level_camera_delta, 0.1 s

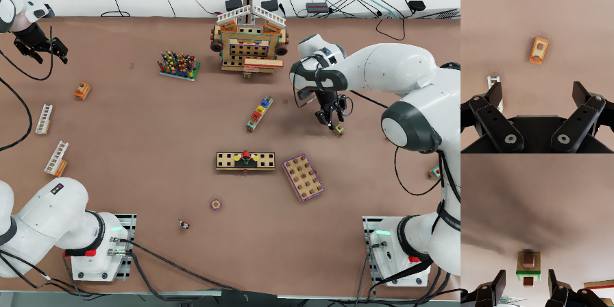R 417 1004 470, 44 70 -56, 78 1 62, 56. L -643 835 637, 0 100 -8, 100 0 -2, 88. Camera 1044, -1 95 33, 100 1 0

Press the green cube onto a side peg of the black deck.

R514514486500500500499 L500500500500500500499
